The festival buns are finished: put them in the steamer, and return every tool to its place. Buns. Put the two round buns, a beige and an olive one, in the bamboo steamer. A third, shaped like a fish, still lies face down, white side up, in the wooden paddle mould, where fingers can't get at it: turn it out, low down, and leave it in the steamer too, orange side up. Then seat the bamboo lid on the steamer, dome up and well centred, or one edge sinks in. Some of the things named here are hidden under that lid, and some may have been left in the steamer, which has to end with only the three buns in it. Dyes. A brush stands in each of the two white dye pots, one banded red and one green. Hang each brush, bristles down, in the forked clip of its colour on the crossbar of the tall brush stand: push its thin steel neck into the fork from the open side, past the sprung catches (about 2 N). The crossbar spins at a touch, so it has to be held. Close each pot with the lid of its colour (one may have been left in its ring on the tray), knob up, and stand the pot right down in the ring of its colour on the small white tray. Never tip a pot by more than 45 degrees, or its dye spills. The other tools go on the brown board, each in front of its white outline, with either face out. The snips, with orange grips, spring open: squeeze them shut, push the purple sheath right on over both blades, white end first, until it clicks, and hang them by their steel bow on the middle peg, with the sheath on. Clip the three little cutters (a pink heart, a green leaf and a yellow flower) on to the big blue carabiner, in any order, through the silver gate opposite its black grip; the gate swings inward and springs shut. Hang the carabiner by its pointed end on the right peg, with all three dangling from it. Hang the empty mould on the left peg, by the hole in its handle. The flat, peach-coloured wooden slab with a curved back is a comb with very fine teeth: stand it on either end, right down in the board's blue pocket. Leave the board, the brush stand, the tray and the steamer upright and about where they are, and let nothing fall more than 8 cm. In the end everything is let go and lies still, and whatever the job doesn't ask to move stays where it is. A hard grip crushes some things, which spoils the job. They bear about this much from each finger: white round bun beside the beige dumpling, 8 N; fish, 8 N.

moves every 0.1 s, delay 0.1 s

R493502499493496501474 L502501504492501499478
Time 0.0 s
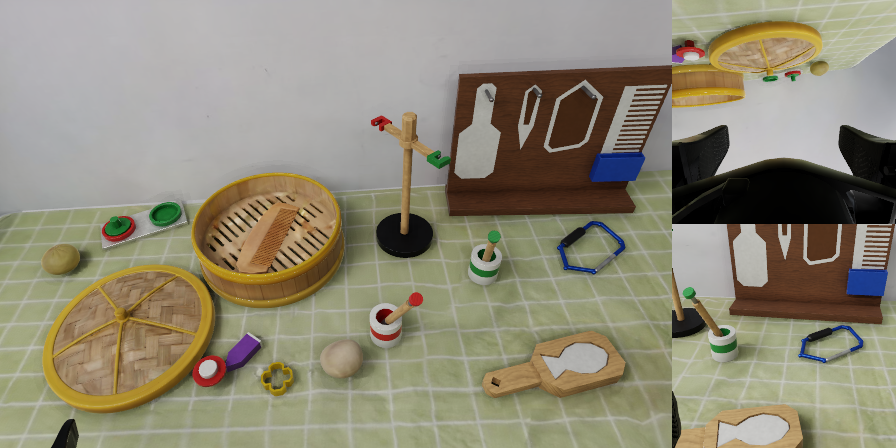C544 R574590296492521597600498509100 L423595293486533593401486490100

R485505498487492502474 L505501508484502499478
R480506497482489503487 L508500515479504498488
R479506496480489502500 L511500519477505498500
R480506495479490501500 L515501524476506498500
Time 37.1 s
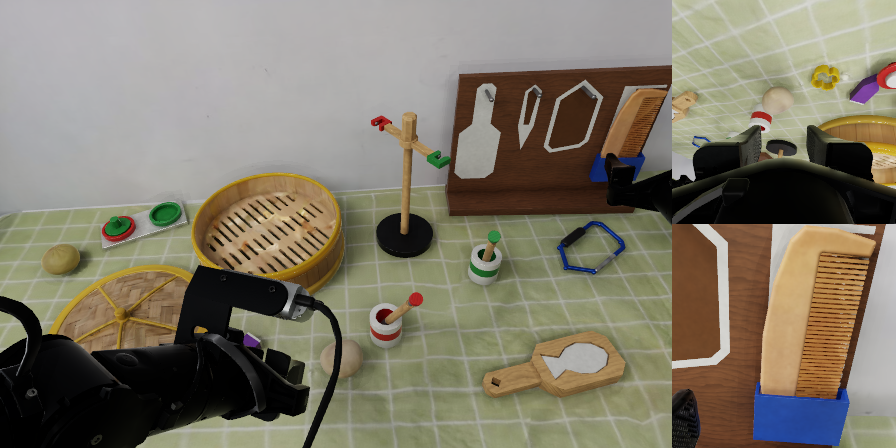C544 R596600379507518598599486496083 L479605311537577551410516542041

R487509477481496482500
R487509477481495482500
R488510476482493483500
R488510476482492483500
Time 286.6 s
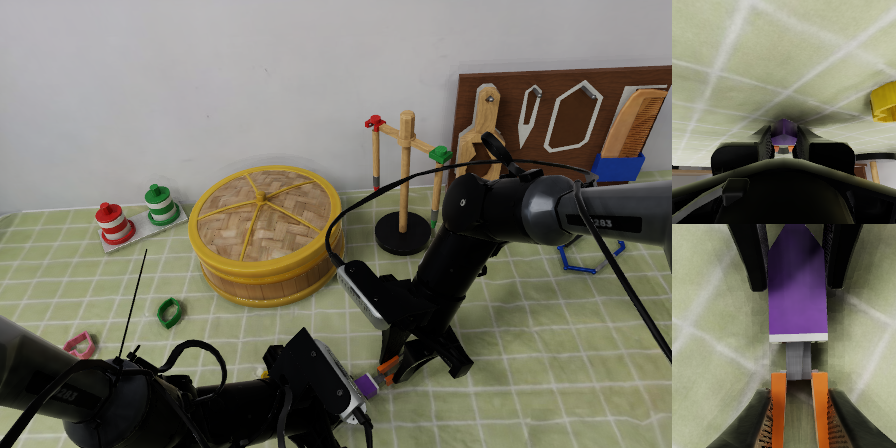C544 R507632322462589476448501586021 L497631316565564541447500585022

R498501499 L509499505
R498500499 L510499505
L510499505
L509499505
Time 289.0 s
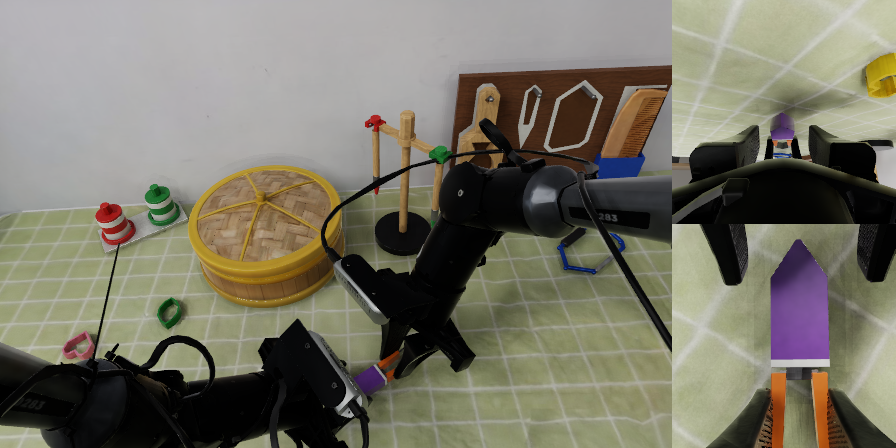C544 R508628323465591477446500584021 L495625316565563543446499584046

R519475522515493492490 L462491510499486509500
R522476523516492491490 L460495516498484510500
R518479520514493493490 L468498514498486509500
R519478522515493493490 L466497518497483508500
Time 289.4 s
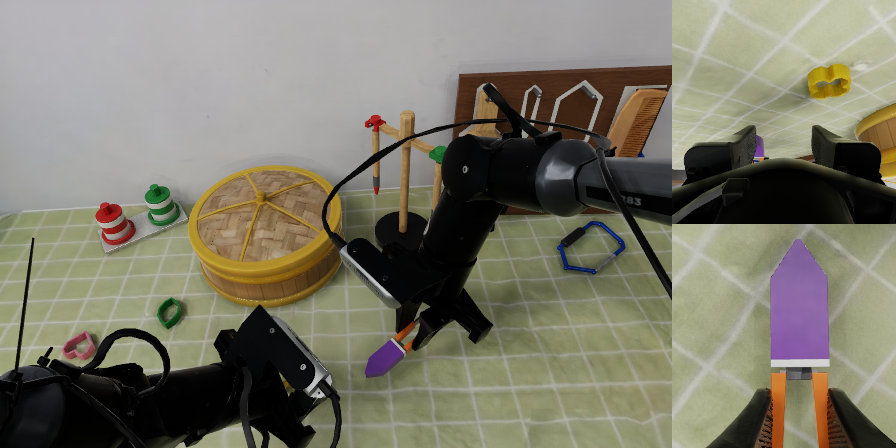C544 R514623329475596487439494579021 L484623319553568550435494576050

R521476524517492492490 L464495522497481508500
R517478521515493494490 L470494520498485506500
R518476524517492493490 L468494520497484506500
R520475527518491493490 L465493521496482506500
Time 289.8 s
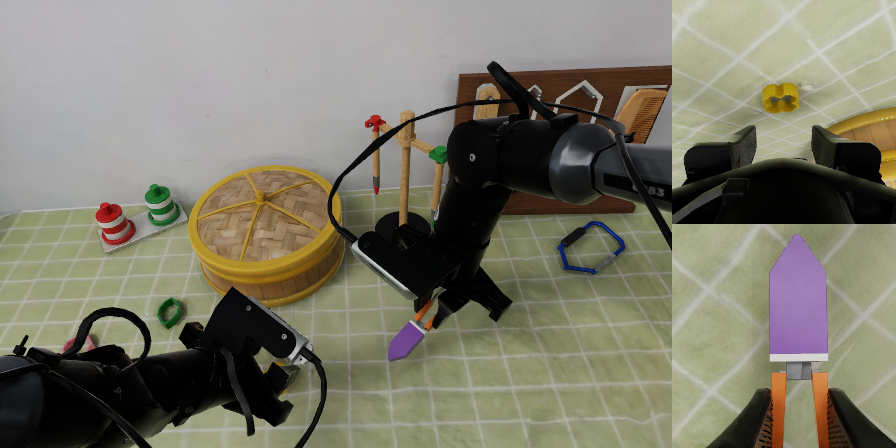C544 R520619334484599497432491573021 L474623324538574555423491564050

R516477524516493494490 L471493518496484505500
R518475526517492493490 L469493518495483505500
R521474529519491492490 L466493520494481504500
R516476524516493494490 L472493516495485503500
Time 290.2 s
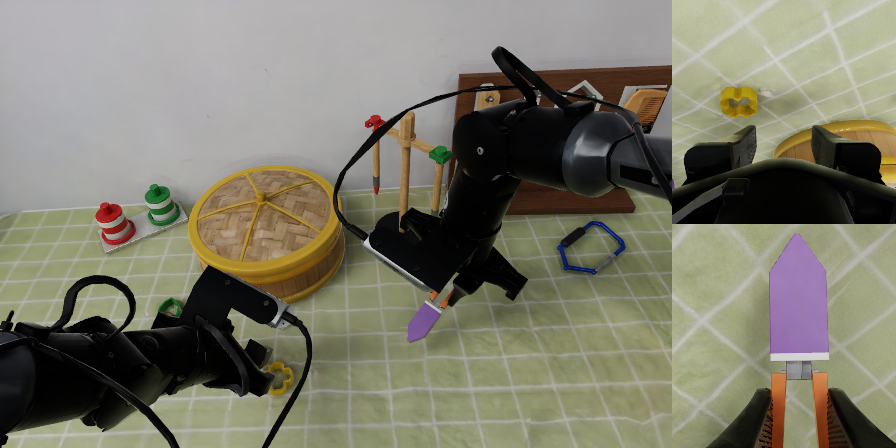C544 R525616339491599509425487565021 L464622330523579557414490550050

R519475526517492493490 L470495517494483502500
R522474527519491492490 L466496518492481502500
R519478522515493494490 L472497514493484501500
R521477524516492493490 L470498514491483500500
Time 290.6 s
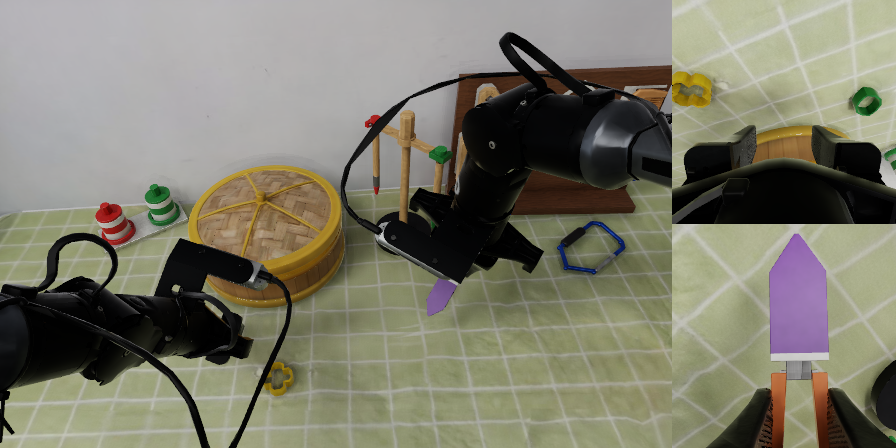C544 R530611346497597524419484556021 L455621336511583555406490534050

R523476526518491492490 L467498516490482500500
R527472530521490489490 L461497519488479498500
R529470533523489489490 L459497519487477497500
R529469533523489489490 L461498518488478495500
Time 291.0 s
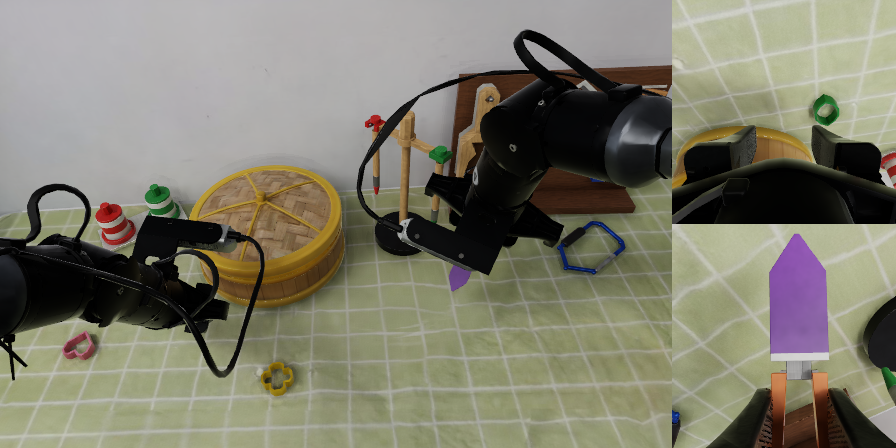C544 R537607354503592539412483545021 L444620342501588547401494514050

R529469533523489489490 L463499517488480494500
R528468532523489488490 L476499510492487496500
R527468532523488488490 L488499503495494498500
R527467532523488488490 L496499499497498500500
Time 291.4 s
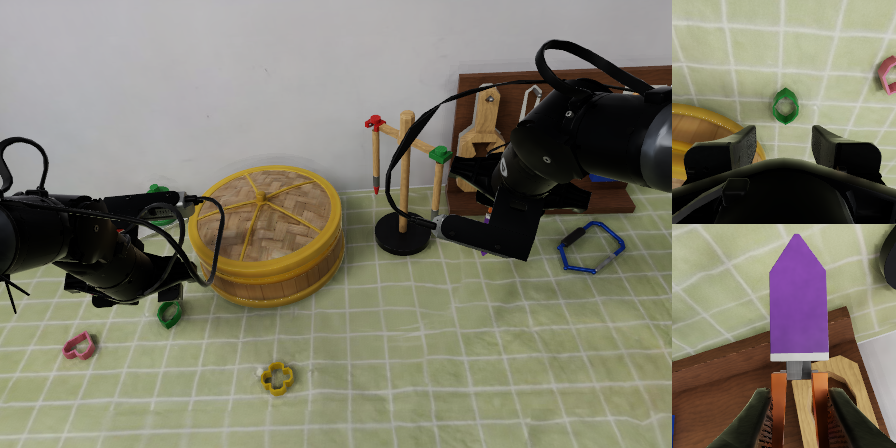C544 R546601363508581558406486531021 L434620347497593538400500494050

R527466531523488489490 L499498499
R526466530523488489490 L499498500
R524467529523489490490 L499498500
R516472521517492493490 L499498500
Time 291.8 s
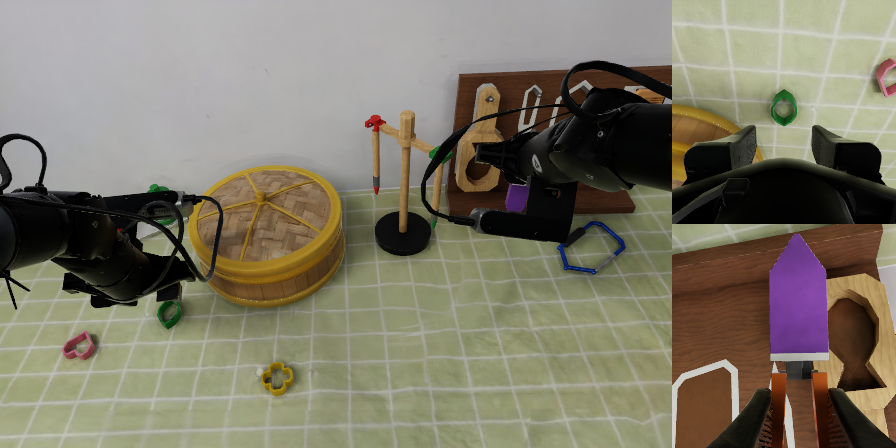C544 R554595373509566575402494517021 L434620347497593536400500494050

R513480519513493494490
R512486517511494495490
R512491517510495495490
R511496515508495495490
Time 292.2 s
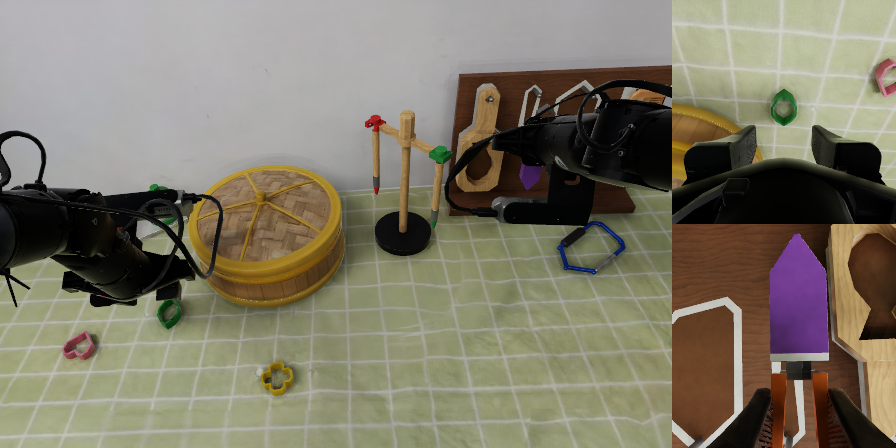C544 R559591378507555583401498510021 L434620347497593536400500493050

R506496510505496497490
R503495509503498499490
R502494509
R502493510
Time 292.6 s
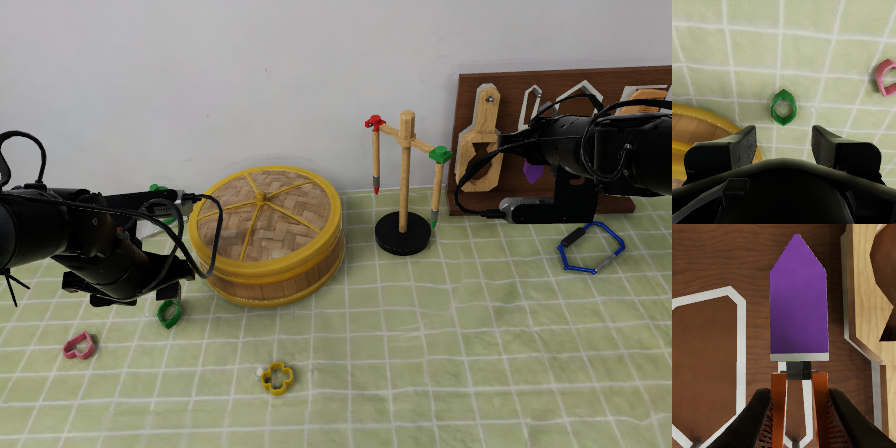C544 R561592382506551586400500506021 L434620347497593535400500493050

R502491511
R502490512503499499490
R502490512503499499490
R502489509503499499490
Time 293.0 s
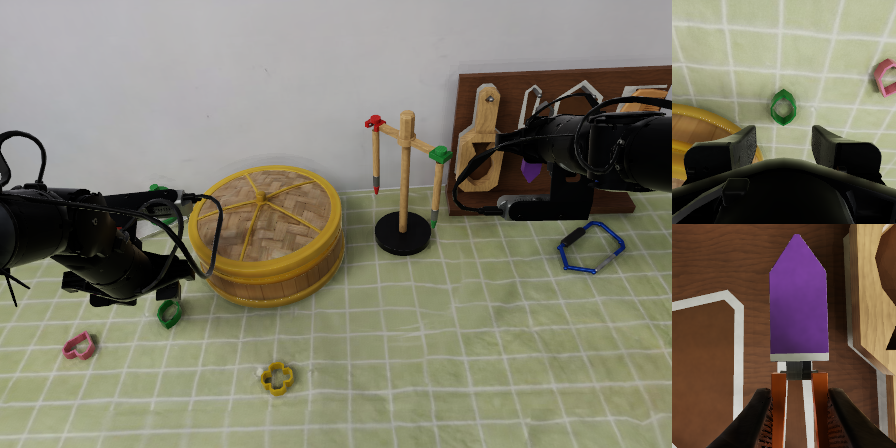C544 R561593384506551586400501507021 L433620347497593536400499493050

R502489505
R501488504
R501488503
R501488503
R501488503
R501490503
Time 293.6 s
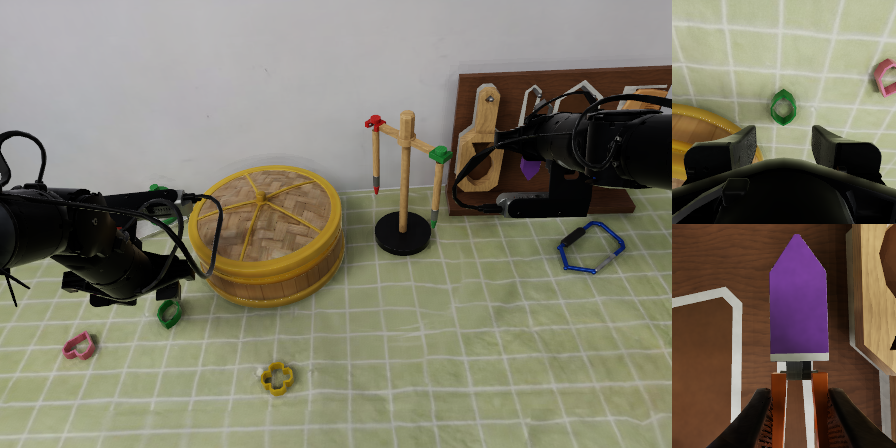C544 R561593386506551586400501506021 L433620347497593536400499493050

R501491502
R501494501
R501495500
R500496500
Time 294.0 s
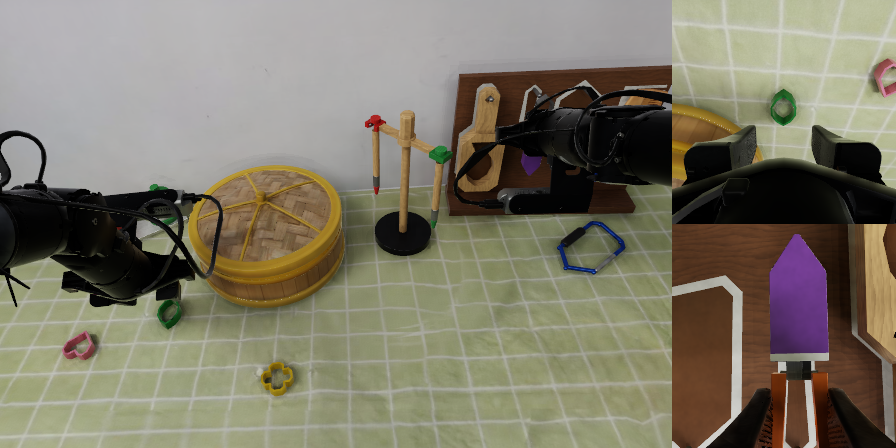C544 R561592387506550587400501506021 L433620347497593536400499493050

R500497500
hold
hold
hold
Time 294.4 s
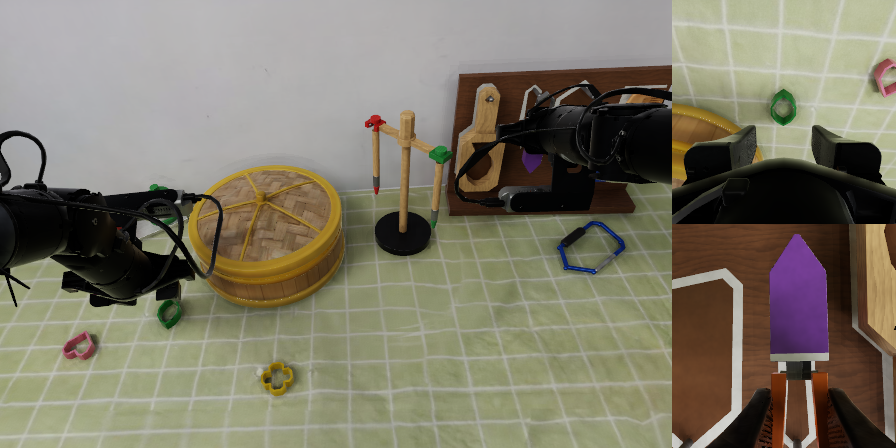C544 R561591387506549587400501506021 L433620347497593536400499493050

hold
R500500502
R500501503
R500501505
R501504505
R501506506
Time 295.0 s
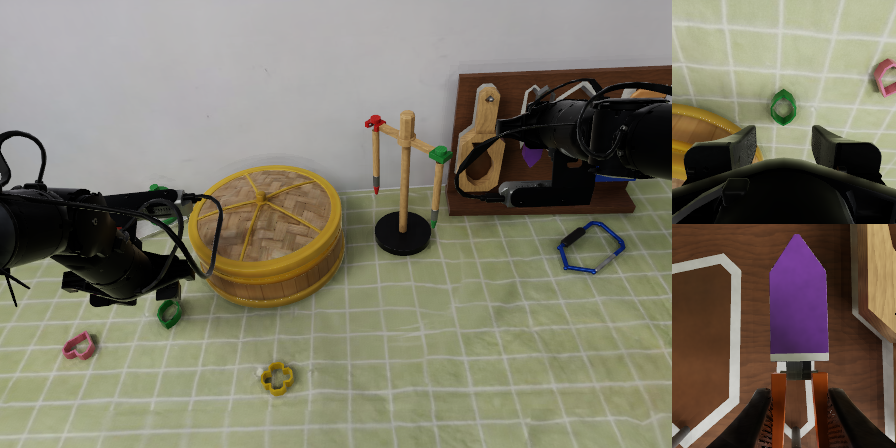C544 R561589388506548588400502505021 L433620347497593536400499493050

R501509506
R500510506
R500509506
R500509506
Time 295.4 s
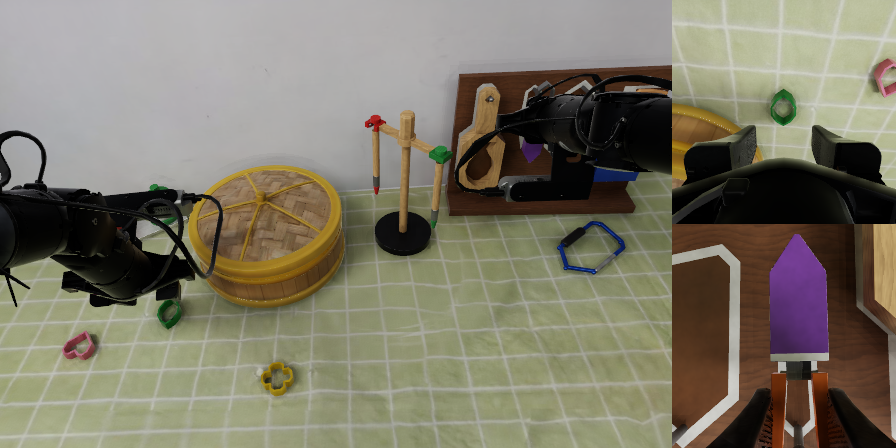C544 R562589390506547588400502506021 L433620347497593536400499493050

R500509506
R500509506
R500510505
R500510505
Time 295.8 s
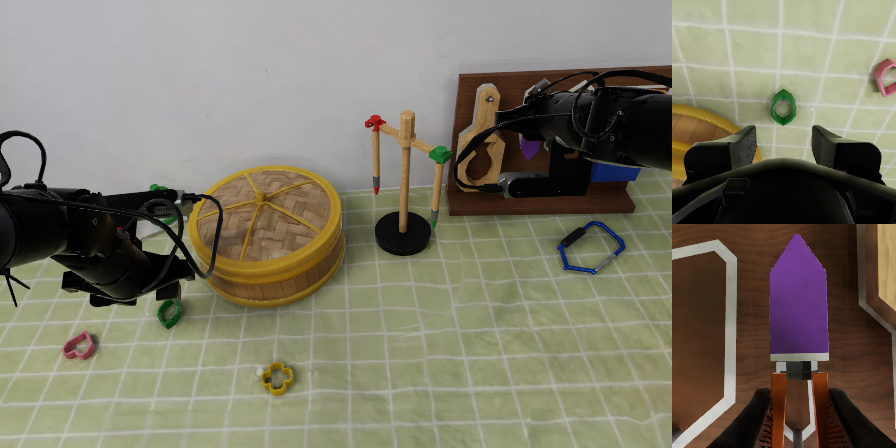C544 R562589392506547588400502506021 L433620347497593536400499493050

R500510504
R500509505
R500509505
R500510507
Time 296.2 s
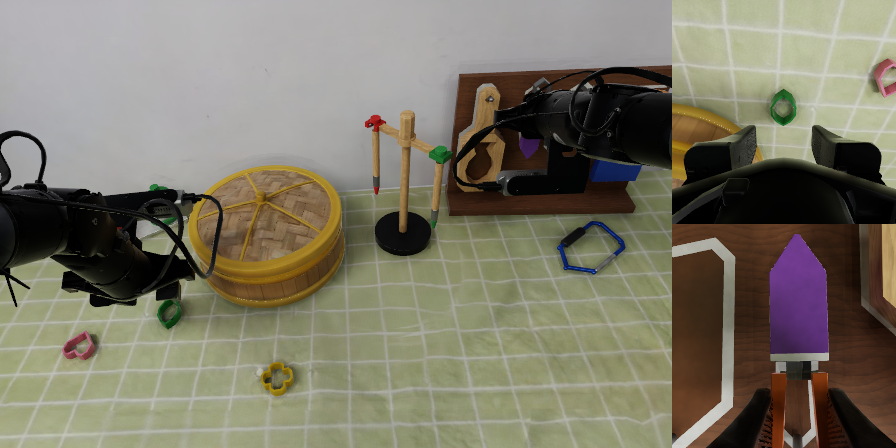C544 R562589393506548588400502506021 L433620347497593536400499493050

R501511508
R501512508
R500513508
R500512505
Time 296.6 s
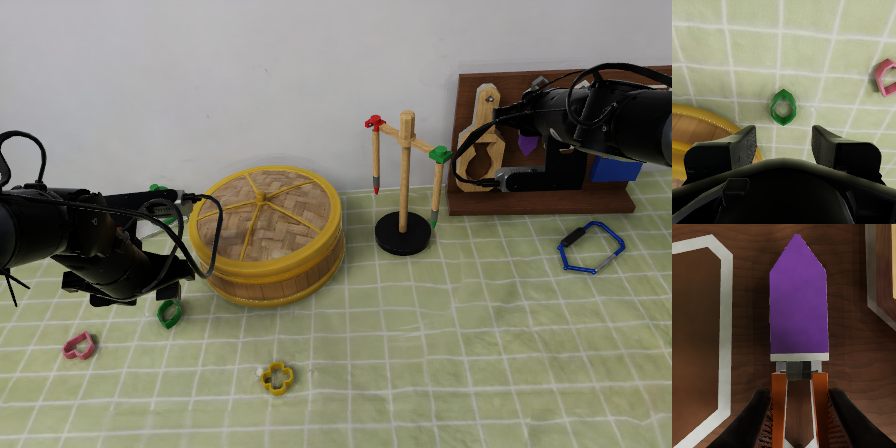C544 R562590395506548588400502506021 L433620347497593536400499493050

R499514503
R500515502
R500515501
R500514501
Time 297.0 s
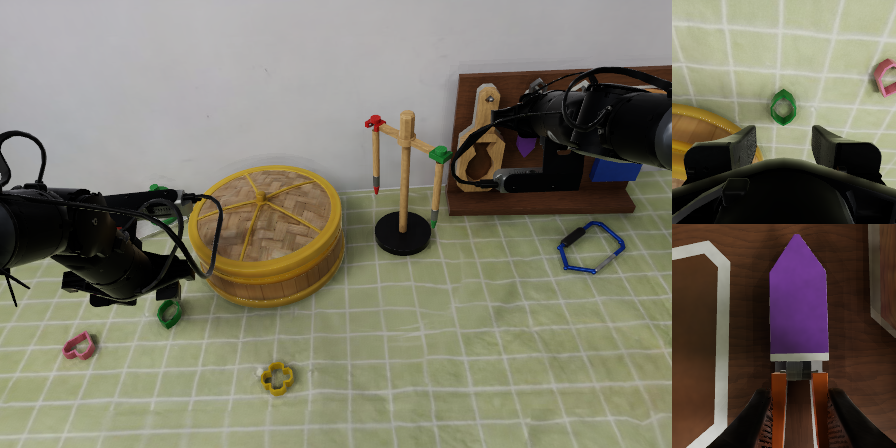C544 R562592396506548588400502506021 L433620347497593536400499493050

R500513500
R500512499
R500512499
R500512499
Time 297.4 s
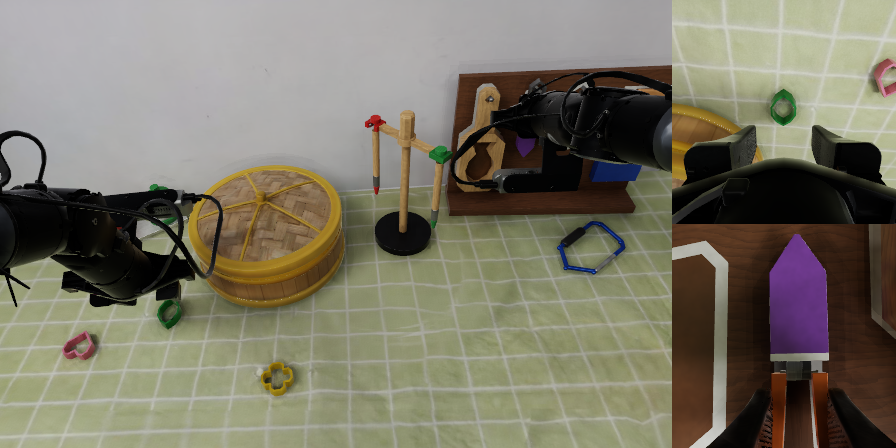C544 R562592397506547588400502506021 L433620347497593536400499493050

R500512499
R500511499
R500508499
R500504499
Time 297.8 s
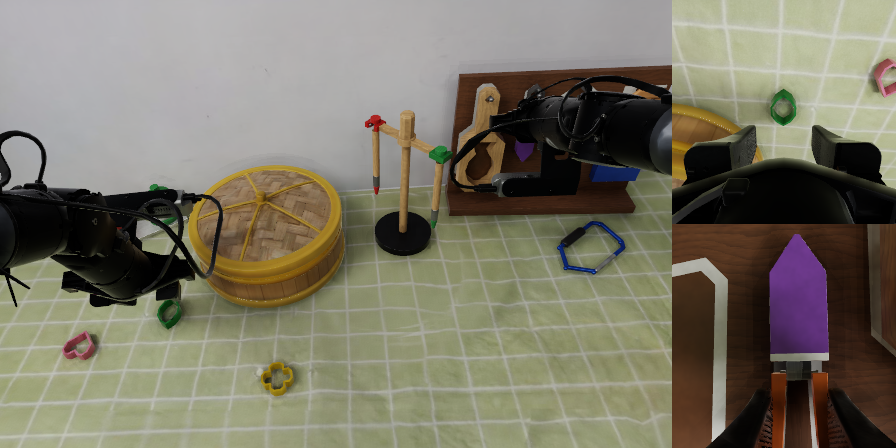C544 R562594397506548587400501506021 L433620347497593536400499493050

hold
hold
hold
R500500499500500500514
R500500499500500500514
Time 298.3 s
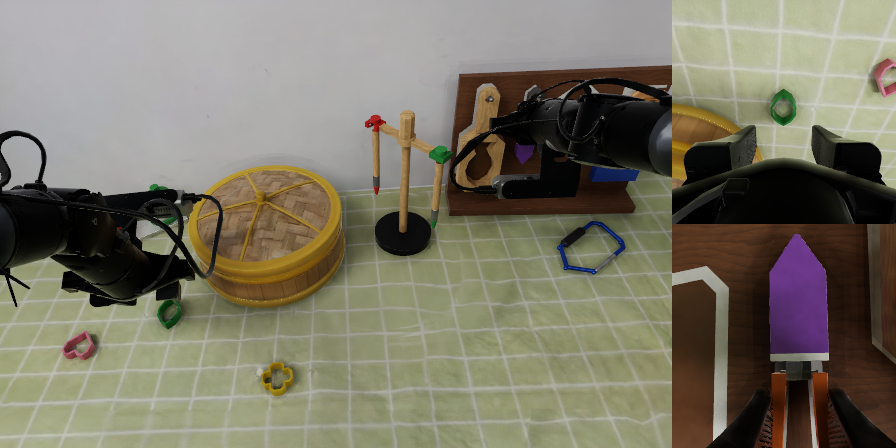C544 R562595397506549587400501506023 L433620347497593536400499493050

R499500500500500500509
hold
hold
hold
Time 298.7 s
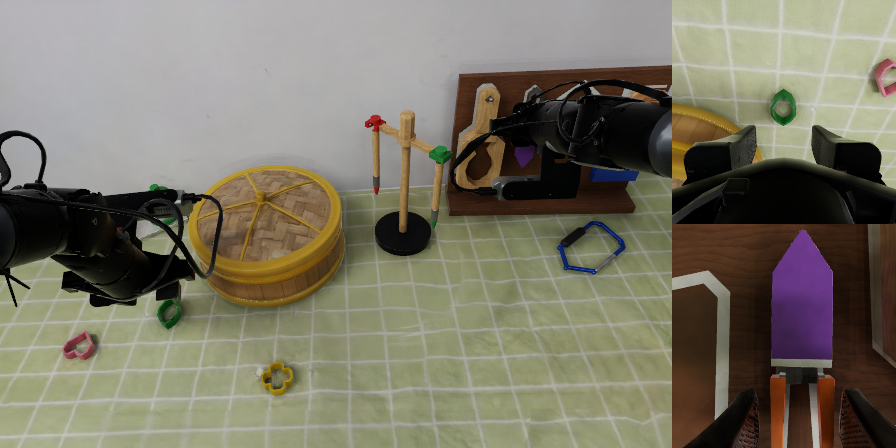C544 R562595396506549587400502506034 L433620347497593536400499493050

R499492488
R498486476
R503489467498506502500
R506493465495511502500
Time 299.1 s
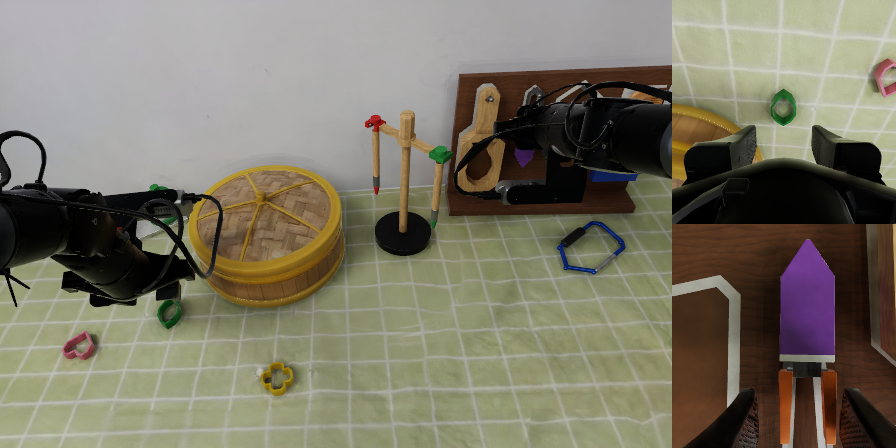C544 R563594392506550587400501506034 L433620347497593536400499493050

R511505474492517503500
R515515481490520504500
R517521487488521504500
R516522491488521505500
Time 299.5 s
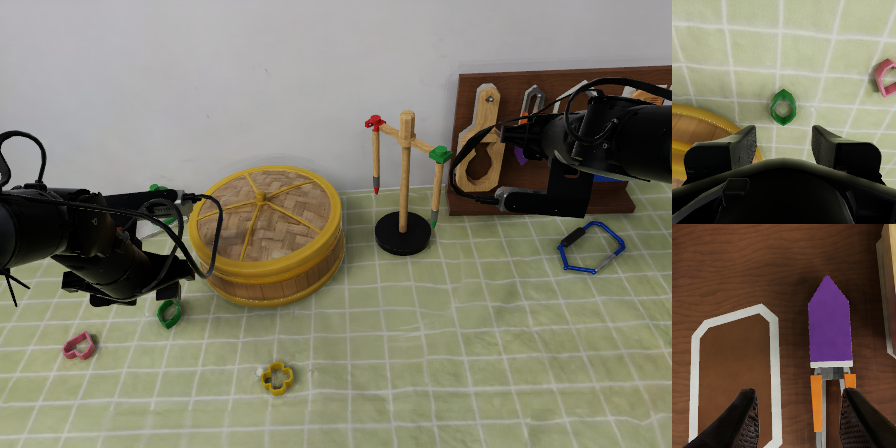C544 R566595384518557580403498523034 L433620347497593536400499493050

R514524492487520506500
R513524491486520506500
R512524491486519507500
R512524491485518508500
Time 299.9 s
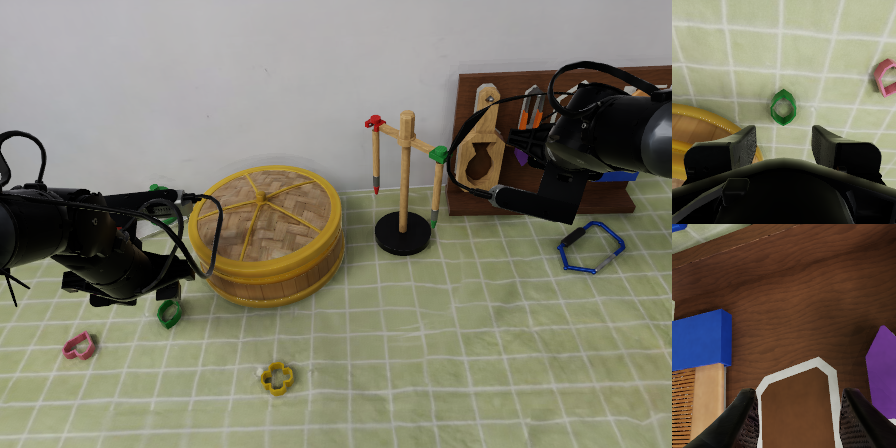C544 R571602382531568566411497545034 L433620347497593536400499493050

R512524490485517509500
R512523490485517510500
R514523490484517511500
R514523490484516511500
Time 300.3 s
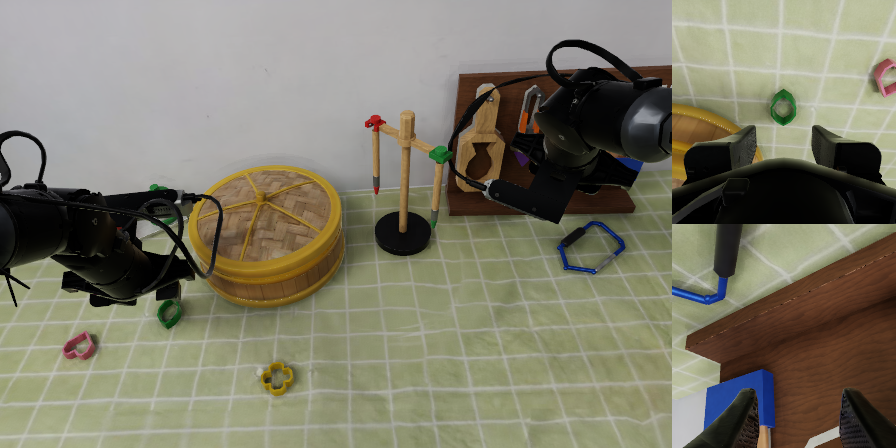C544 R573609379534580549421496561034 L433620347497593536400499493050

R509516492489510508500
R507515492490508508500
R506514494491508509500
R506513495490508509500
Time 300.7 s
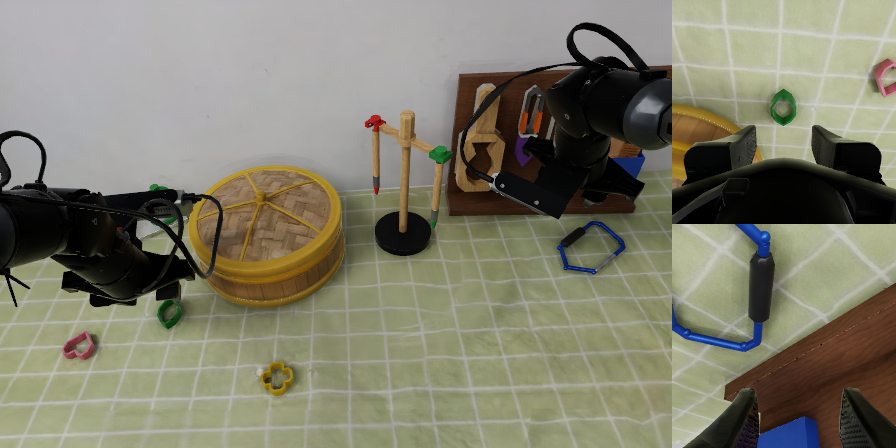C544 R576615377531589535430496571034 L433620347497593536400499493050

R505510494492506506500
R504509494493504505500
R503508495494504506500
R504509496494504507500
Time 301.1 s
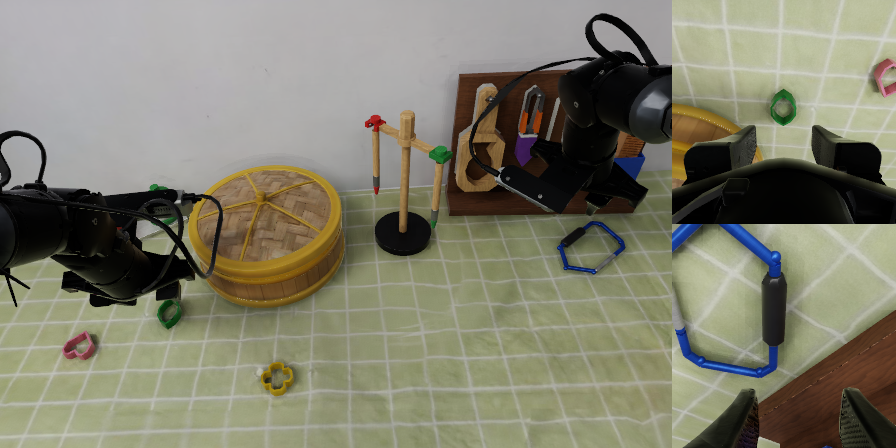C544 R578618376526593526435497576034 L433620347497593536400499493050

R505509495493505507500
R504509495493505507500
R502507496494503505500
R501504497496501503500
